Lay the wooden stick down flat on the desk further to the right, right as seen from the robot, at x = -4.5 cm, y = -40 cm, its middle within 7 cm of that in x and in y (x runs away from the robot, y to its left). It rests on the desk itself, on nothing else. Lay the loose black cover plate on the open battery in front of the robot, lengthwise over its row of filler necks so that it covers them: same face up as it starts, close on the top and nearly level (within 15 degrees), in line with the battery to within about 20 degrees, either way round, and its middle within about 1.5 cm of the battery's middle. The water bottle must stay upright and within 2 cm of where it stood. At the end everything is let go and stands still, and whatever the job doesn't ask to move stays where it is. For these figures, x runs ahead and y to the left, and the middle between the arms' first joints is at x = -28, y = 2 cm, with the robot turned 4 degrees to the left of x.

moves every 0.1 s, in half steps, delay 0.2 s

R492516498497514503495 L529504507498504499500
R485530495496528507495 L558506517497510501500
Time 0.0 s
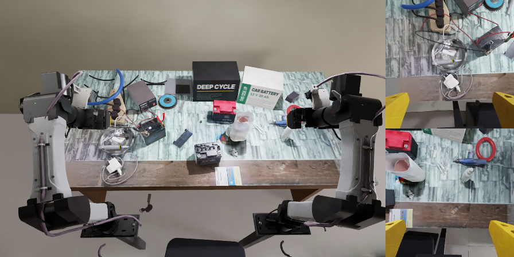C556 R603655362499587549600499504094 L418658361502588547600499499094

R475554492491552514488 L600514530495516503494
R471564486491572516490 L624520540495516503494
R473572485490586518486 L634524546495514503492
R479576487492596518490 L634524548497512503495
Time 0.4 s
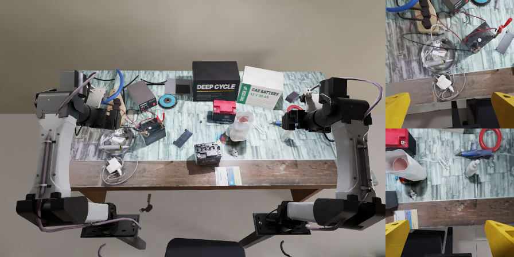C556 R599662362501590544600503492083 L431660363506590543599499488091

R485576487492600518486 L631528551497510503493
R485576487492602518491 L631534551499512504495
R488578492492602518487 L628546552499512504493
R487586496492600518490 L627554550497514503495
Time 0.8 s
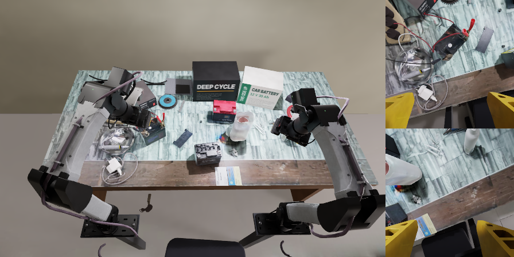C556 R592676359508594533588509453064 L455667371510592537596500473081

R489592496490598518486 L621568550497516501493
R489592494489598520490 L617578548497518501495
R489590494487596519486 L603594544497518503494
R487592494487596519491 L596606542495520503495
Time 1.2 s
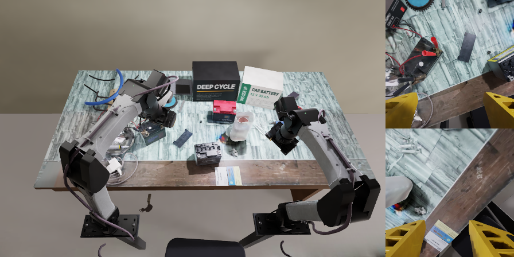C556 R589691358511597521557511418046 L477679379512594533593501462073

R485594493487594521495 L577622535495522503500
R486596491487592521500 L562634529493526502500
R489586490487586521500 L540636513490528505500
R492578491487580519500 L524636504487528506500
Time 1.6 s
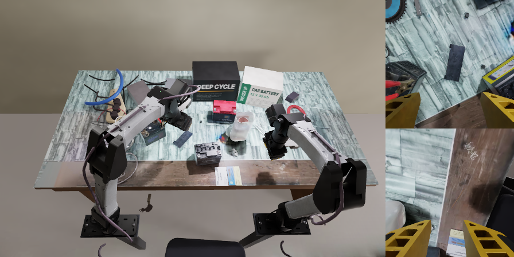C556 R587706358509599509514508401035 L492697387514594531589501454068

R498560493489566515500 L514610496490524505500
R498548493489552513500 L506584494493522502500
R499528496493534508500 L504548495496516501500
R499516496496520505500 L504526495496510501500
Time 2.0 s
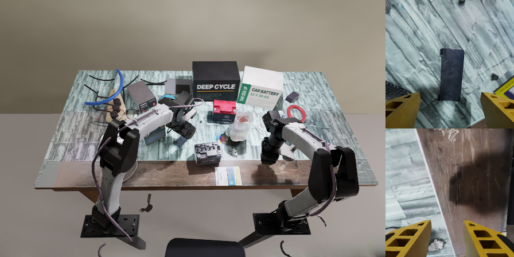C556 R586718357503600501478501402034 L495717389515596525583502445068

R501508498499512502500 L504516495496508499500
R503506497497508501500 L503514497
R503506497498506499500 L503514497
R505506497498506499500 L503514497
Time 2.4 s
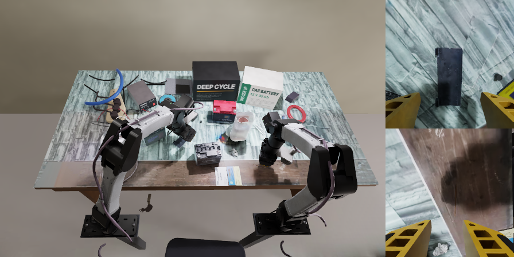C556 R585720357500600499469499405034 L496720389516596524581501441068

R503506497 L501512496
R503504499 L499510496
L499506497
hold
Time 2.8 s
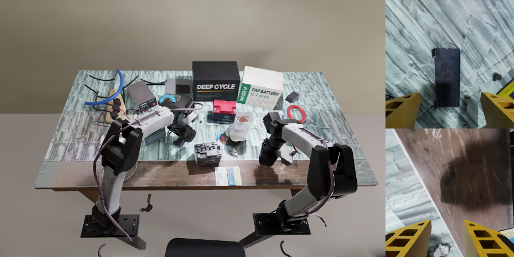C556 R585721357500600499467499406034 L496721388517596522580500440068

hold
hold
R498506493 L496510505
R494512487 L495518509
R491526482500496500500 L494534506
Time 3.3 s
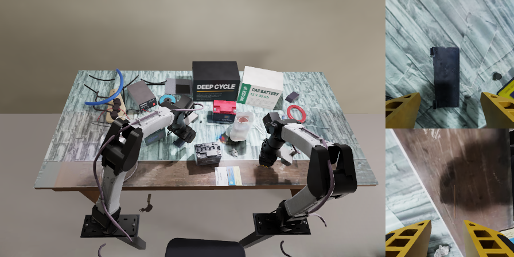C556 R585721356500600498467499406034 L496721388517596522579500439068

R490532486 L492540506499498502500
R491526489 L491534501
R490522491 L493528502
R492522493500494500500 L493522502
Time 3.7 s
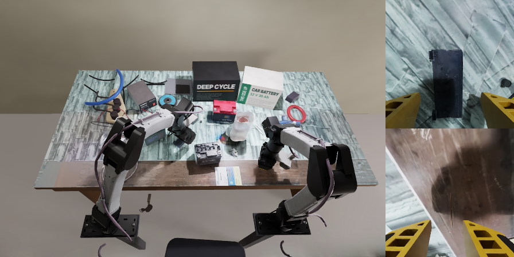C556 R585726355500600499466499406034 L496727389517596522579500439068

R491522495 L494520504
R494520494498494499500 L493518502
R493518496498494499500 L495518503
R493512496498494499500 L493512502
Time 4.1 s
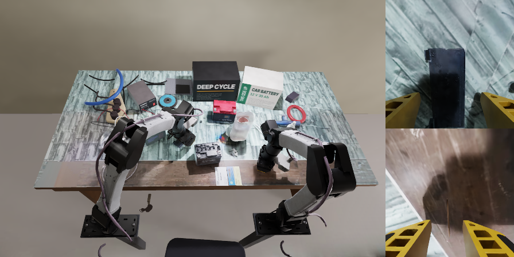C556 R585730354500600499466499406034 L496731389517596522579500439068

R492512498500494500500 L493512502
R492512499500494500500 L495512503
R492510498500494500500 L494510504
R493506496498494499500 L493510502
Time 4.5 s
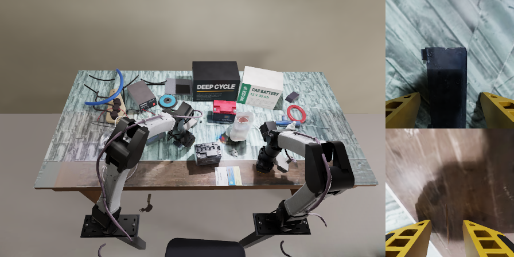C556 R585732354500600499467499406034 L496733389517596522579500439068

R493506496498494499500 L493508502
R493506496498494499500 L492510499
R493506496498494499500 L492510499
R493506496498494499500 L492510499
R495506496497494501500 L492510499
R495506496497494501500 L492508499
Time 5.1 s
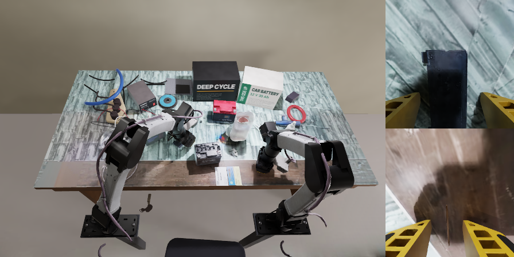C556 R585733354500600499467499406034 L496733389518596523579500439068

R493506496 L494508500
R493506496497494501495 L494508500499498502495
R493506496497494501495 L494508500499498502495
R494506494497494501494 L494508498497498503494
R494506492497494501494 L495508496497498503494
R494506492497494501494 L495508496497498503494
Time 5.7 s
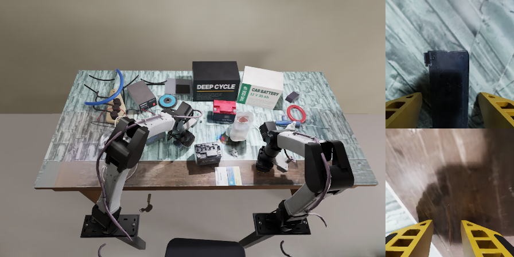C556 R585733354500600500467500406029 L496733390518596523580500439062

R494506492496496501494 L495508496497498503494
R494506492496496501494 L495508496497498503494
R496506492496496501494 L497508495497498501494
R496506492496496501494 L497508495497498501494
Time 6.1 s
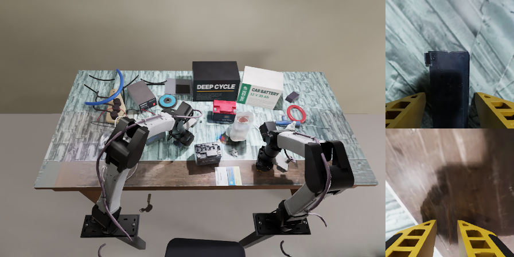C556 R585733354500600500467500406021 L496733390518596523580500439054

R496506492496496501494 L496508494497498501494
R496504492496496501494 L496508494497498501494
R496504492496496501495 L497508495497500501494
R496506492497496501495 L496508494497500501494
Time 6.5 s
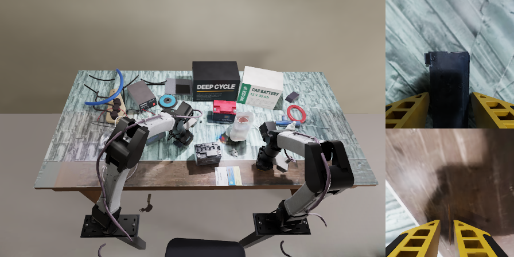C556 R585733355500600500467500405012 L496733390518596523580500439046

R496506492497496501495 L496508494497498501494
R497506491496496501495 L496508494497498501495
R497506491 L496508494497498503495
R497504491 L496508494497498503507
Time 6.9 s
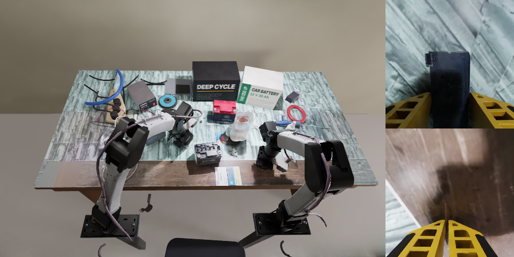C556 R585733355500600500468500405002 L496733390518596523580500439042

R497506491 L497508495
R496506492 L497508495
R497496495497498501507 L499486497497502501500
R497486497 L499466497
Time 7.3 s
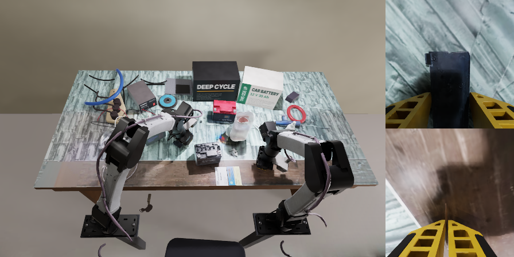C556 R585733355500600500468500405002 L496733390518596523580500439042

R504468501 L504428501500512500500
R511452506 L514390509505520497500
R521444519506498500500 L529360509511532491500
R532436529515498501500 L544340508517538487500
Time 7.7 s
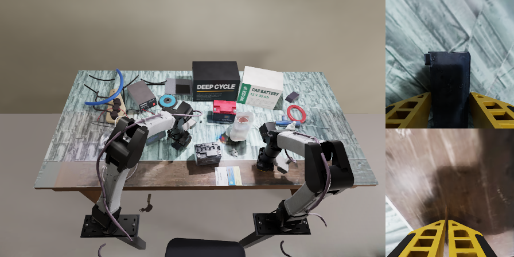C556 R585732351500600495468495405002 L493732386513598515579500438042

R543442522516498501500 L556342482518546485500
R548448515516498501500 L571340464521552481500
R547458511515496501500 L580358448521554480500
R542466505513496500500 L587378440522554478500
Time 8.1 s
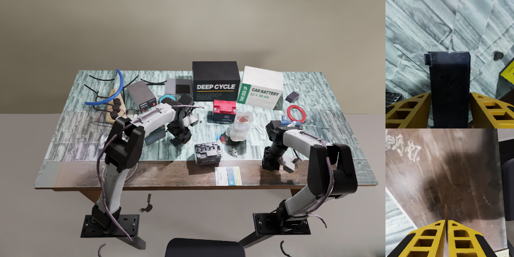C556 R590727350500600494468494405002 L494721383512599509568498427042

R535472503511494499500 L573400450519544481500
R528478499509496499500 L555416459514536483500
R518480497506496500500 L535428476513522485500
R511482499506498500500 L526428490514514483500
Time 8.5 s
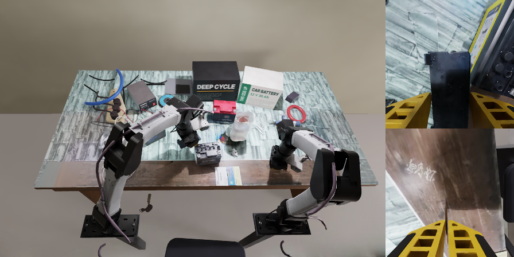C556 R596725351499600497468497405002 L504713375518598507549498413042

R507482504506498500500 L526428492514512483500
R505482504507500498500 L526428492514510483500
R505482504507500498500 L526428492512510483500
R505482504507500498500 L526428492512508483500
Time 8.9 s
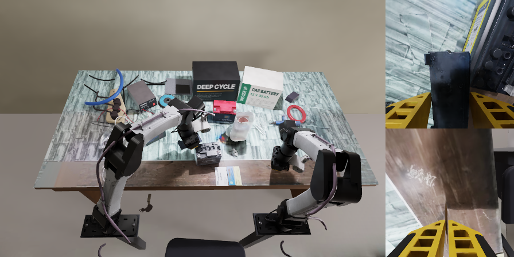C556 R597725350499600497470497405002 L504713374518598507545498411042

R505484504 L523434493511508485500
R505490504 L515450499510504489500
R503494503 L507470504506500494500
R503496505 L504488508
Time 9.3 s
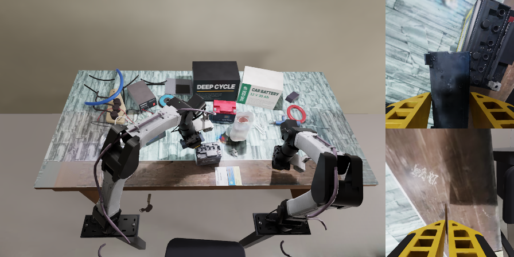C556 R597723350499600499470499405002 L507706372523597509542498409042

R503496505 L502496507
R503496505 L501498504
R503496505
R503496505
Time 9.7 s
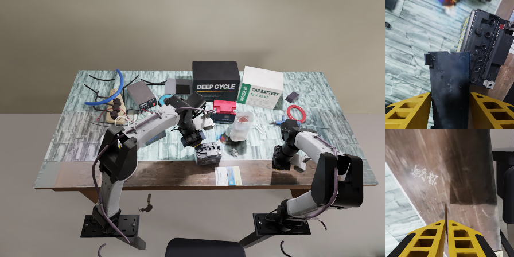C556 R598723350499600499470499405002 L508703372525596510541499409042

R503496505
R501496504
R501498504
R501498504
R501498504
R499498504
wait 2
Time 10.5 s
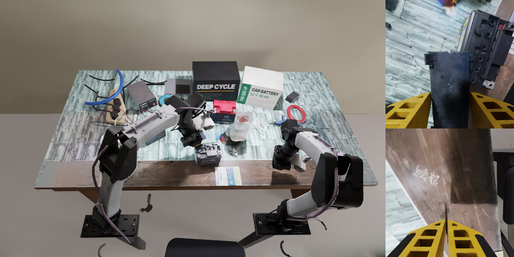C556 R598723350500600499470499405002 L508703372526596511541499409042

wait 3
R520500496 L516502495502506501500
R541500490 L533502488500512500500
R564504483 L554508477500520500500
R574506478 L565522469497526503500
R569510476497494501500 L558538464493526508500
